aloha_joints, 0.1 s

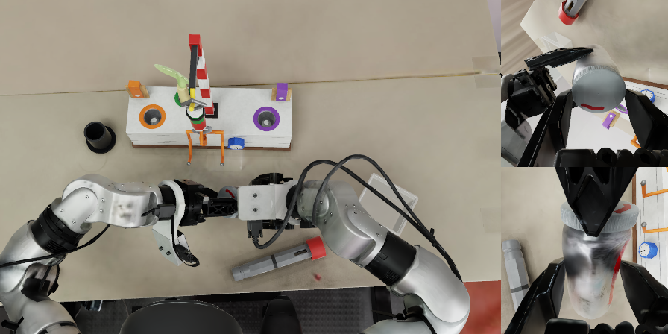R joints -52 -65 41 -27 30 38 49, 266 -56 113, 17 61 -77, 97 1 23, 50. L joints -59 50 -37 -10 38 -54 -45, 261 -12 144, 20 -72 -66, 42 67 -61, 50. Camera 79 -54 924, 29 0 -96, 1 -100 0
[-1.036, 0.880, -0.637, -0.176, 0.665, -0.948, -0.779, 0.58, -0.911, -1.137, 0.724, -0.466, 0.525, 0.661, 0.851, 0.58]

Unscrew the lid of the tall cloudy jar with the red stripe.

[-0.933, 0.891, -0.646, -0.270, 0.326, -0.508, -1.000, 0.10, -0.910, -1.139, 0.721, -0.467, 0.525, 0.659, 0.848, 0.09]
